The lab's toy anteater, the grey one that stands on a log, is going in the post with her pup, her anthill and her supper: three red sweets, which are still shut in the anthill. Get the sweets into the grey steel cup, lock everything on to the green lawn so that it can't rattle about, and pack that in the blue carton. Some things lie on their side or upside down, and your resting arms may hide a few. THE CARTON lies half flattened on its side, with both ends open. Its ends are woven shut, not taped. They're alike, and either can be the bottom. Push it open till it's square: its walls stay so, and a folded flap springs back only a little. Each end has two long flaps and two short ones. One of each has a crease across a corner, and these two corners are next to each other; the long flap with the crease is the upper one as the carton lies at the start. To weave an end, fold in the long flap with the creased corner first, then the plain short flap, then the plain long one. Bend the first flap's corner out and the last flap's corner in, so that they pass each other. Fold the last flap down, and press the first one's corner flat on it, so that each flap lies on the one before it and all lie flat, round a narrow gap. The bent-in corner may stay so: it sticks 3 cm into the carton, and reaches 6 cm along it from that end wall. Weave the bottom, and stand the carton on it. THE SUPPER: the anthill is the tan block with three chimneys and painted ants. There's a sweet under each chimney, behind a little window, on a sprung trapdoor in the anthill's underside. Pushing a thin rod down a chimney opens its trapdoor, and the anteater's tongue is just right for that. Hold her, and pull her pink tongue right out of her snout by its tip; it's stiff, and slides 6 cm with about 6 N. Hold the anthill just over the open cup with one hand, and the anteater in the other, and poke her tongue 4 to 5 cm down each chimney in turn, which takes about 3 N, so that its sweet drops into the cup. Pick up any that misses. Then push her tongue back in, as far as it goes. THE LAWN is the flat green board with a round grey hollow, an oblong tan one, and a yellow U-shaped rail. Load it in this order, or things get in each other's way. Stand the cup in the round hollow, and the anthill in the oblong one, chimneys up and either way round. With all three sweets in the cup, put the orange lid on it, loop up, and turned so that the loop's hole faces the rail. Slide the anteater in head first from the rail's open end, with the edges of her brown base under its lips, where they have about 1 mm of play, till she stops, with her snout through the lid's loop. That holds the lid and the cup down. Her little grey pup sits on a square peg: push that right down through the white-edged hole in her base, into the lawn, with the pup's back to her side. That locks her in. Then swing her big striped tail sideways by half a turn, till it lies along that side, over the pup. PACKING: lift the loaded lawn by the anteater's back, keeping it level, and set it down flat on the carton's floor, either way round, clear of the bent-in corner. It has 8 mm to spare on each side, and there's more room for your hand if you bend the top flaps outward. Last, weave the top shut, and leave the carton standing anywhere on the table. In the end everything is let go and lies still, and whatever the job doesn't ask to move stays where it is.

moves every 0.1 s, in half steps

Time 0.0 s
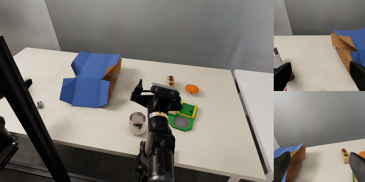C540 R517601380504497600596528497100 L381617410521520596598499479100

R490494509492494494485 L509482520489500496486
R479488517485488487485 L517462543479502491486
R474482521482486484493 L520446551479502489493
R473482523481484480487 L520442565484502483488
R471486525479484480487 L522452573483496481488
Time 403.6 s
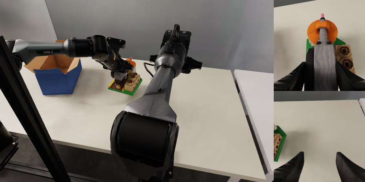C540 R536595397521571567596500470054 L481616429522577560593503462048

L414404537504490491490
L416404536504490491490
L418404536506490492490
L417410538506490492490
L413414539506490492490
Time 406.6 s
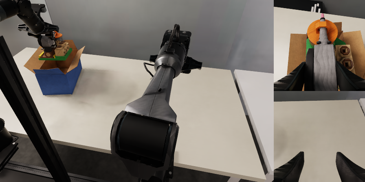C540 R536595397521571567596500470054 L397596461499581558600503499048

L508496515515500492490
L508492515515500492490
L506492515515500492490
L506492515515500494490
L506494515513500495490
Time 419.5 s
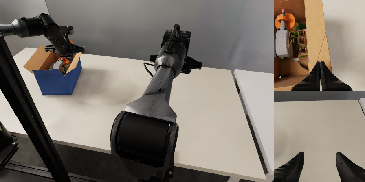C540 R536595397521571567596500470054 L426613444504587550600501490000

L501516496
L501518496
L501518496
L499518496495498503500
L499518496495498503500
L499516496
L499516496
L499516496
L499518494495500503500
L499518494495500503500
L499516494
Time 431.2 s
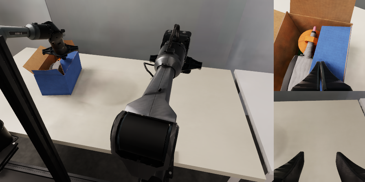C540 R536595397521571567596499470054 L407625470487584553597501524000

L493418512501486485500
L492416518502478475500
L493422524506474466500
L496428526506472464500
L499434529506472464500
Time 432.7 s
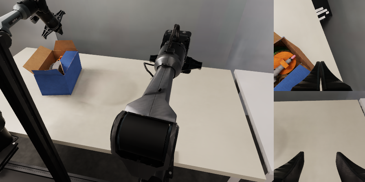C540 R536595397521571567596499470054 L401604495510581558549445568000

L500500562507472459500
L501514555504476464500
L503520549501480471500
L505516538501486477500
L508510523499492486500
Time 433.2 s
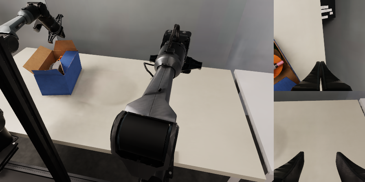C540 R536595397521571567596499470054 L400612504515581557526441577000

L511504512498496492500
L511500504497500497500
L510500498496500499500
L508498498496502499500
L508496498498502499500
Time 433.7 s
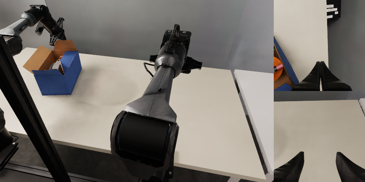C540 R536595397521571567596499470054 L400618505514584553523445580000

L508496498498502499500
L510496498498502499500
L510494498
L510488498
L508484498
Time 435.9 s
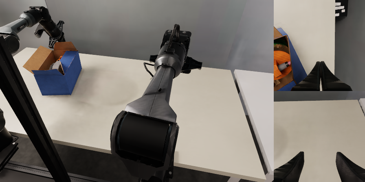C540 R536595397521571567596499470054 L400620498515586549523449583000

L517476426506502499500
L513480452506502501500
L510496463506502501500
L507508468506500501500
L505514470506500501500
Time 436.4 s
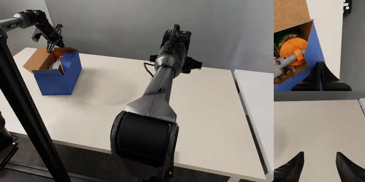C540 R536595397521571567596499470054 L402620487515586549523449583000

L505510478506502501500
L505508485
L506508490
L506508492
L506508492
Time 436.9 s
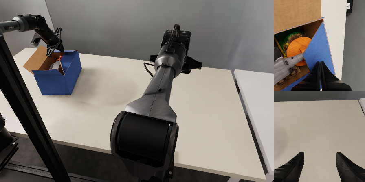C540 R536595397521571567596499470054 L402623484515585551522447582000

L506512492
L506514490
L506514490
L506508492
L507502494
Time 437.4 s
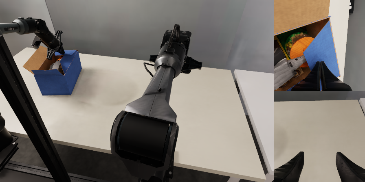C540 R536595397521571567596499470054 L402626483515585551522447582000

L505498497
L505496497
L506496499
L506498499
L505496497
L505496497
L506498499
L506496499
L505496497
L505496497
L506498499
L493458496502504501500
L480420494503508503500
L451402483507522511500
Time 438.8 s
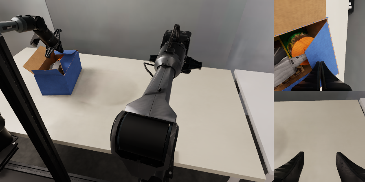C540 R536595397521571567596499470054 L401624482515586550524448582000

L426396474514532515500
L419416472516540515500
L424434473515542513500
L445458476511534510500
L443470479513536509500
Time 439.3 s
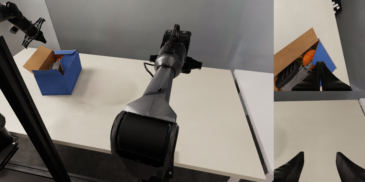C540 R536595397521571567596499470054 L383608478521582553547444569000

L436476482516540508500
L456480488514532507500
L455486490518532506500
L453490491522536505500
L449500492527542508500
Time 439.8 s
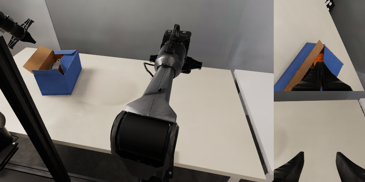C540 R536595397521571567596499470054 L371607476531578555562440550000

L447506494529544511500
L459516493530544513500
L468526493530544513500
L477538491528542514500
L481544490527542516500
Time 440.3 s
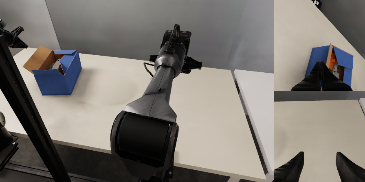C540 R536595397521571567596499470054 L362613473541570559577439519000

L493554487525542517500
L501556487524538515500
L504546491519530512500
L514534499514518507500
L519522504509510504500
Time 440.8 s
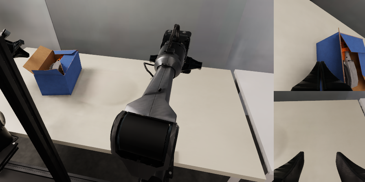C540 R536595397521571567596499470054 L362623470549566557582444495000

L522518507505504503500
L523516509
L520514507
L516512506
L516512506
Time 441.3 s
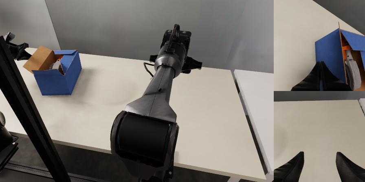C540 R536595397521571567596499470054 L366627470549566557583444494000

L516510506504502501500
L516510506
L512506507
L508502506
L503500505
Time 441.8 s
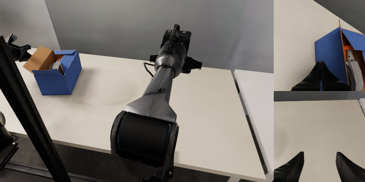C540 R536595397521571567596499470054 L368629471549566557583445493000

L503500505
L503500505
L503498505
L503498505
L503498505
L503498505
L503498505
L503498503
hold
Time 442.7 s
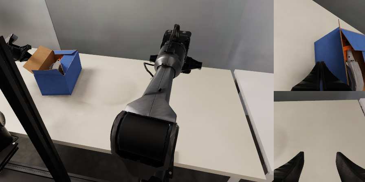C540 R536595397521571567596499470054 L368629471549566557583445492000

hold
hold
L518474496
L536448489
L554432487
L563428487
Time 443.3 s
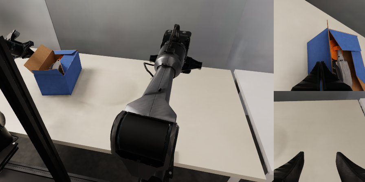C540 R536595397521571567596499470054 L374622470549566557583445492000

L572446491
L577464494
L555478497
L547498497
L544512496
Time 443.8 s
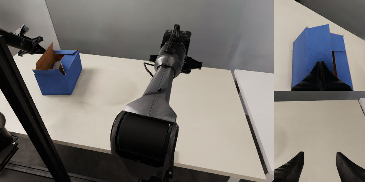C540 R536595397521571567596499470054 L386618470549566557583446492000

L546518495
L538516495
L530516497
L524518496
L518520496
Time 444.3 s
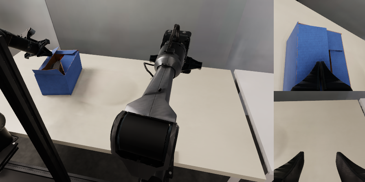C540 R536595397521571567596499470054 L392621470548565559584446492000

L516522496
L516524496
L515526494
L515526494
L511522495
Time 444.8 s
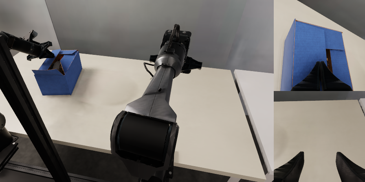C540 R536595397521571567596499470054 L394624470548565559584446492000

L509518494
L507514494
L507514494
L504514493
L504514493
L504514493
L504514493
L504514493
L504514493
L504514493
L504512493
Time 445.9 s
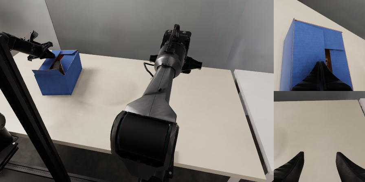C540 R536595397521571567596499470054 L395624470548565559584446492000

L505512495
L503510495
L503510495
L503508495
L501508496
L503508495
L503508495
L503508495
L503508495
L501508496
L501508496
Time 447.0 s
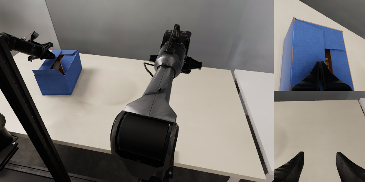C540 R536595397521571567596499470054 L395625470548565559584446492000

L501506496
L501506496
L501504496
L501504498
L501504498
L501504498
L501504498
L501504498
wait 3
L502466489501504504514
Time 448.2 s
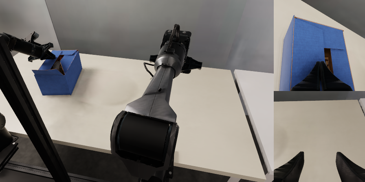C540 R536595397521571567596499470054 L395625470548566558584446492002

L504430483503508505506
L510424463508518515500
L513424452518528523500
L517432449523534525507
L518442446523536527507
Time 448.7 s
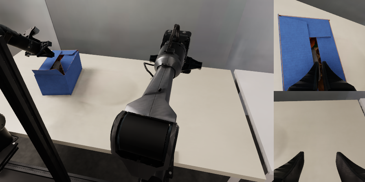C540 R536595397521571567596499470054 L398617460549570552587457476007

L518450444523536529508
L518454444523536529505
L517456449523536529506
L515456449523536529500
L513458452525534527506
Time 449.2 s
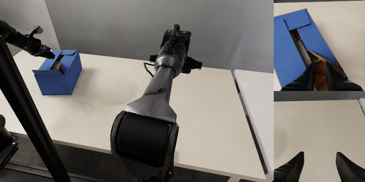C540 R536595397521571567596499470054 L403613448548575546583479449018

L511460452525534527500
L512462454525536527506
L512464454523536529500
L510466455523536529506
L508466455523534527500
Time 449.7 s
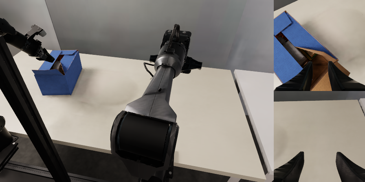C540 R536595397521571567596499470054 L406610438544579543568502427027

L504468456525534527505
L504470458525534527500
L500472459525534527500
L501472461525534527500
L499474461525534527500
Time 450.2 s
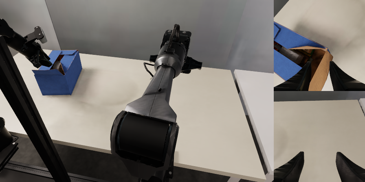C540 R536595397521571567596499470054 L407609428539582541544523413031

L497476462525534527500
L493480463525532527500
L492482467524530523500
L492480477520522516500
L498486490514514509500
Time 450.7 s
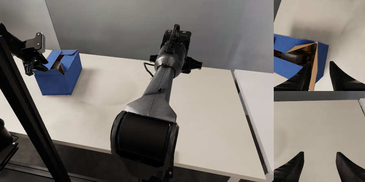C540 R536595397521571567596499470054 L407609421533584542518538409031

L502490500512508505500
L503494505511506504500
L504492509513504501500
L505492513514504499500
L508492515514504499500
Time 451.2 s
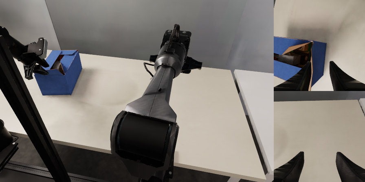C540 R536595397521571567596499470054 L407613420531585542511540409031

L506486515514502499500
L505480513512500497500
L503478514509498496500
L503478514509498494500
L503478514509498494500
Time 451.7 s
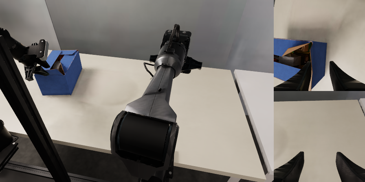C540 R536595397521571567596499470054 L407614420530585543508542410031

L503478514509498494500
L503478514509496494500
L503476514508496492500
L503476514508496492500
L503478514509496494500
L505478513509496494500
L503478514508496492500
L503478512506496492500
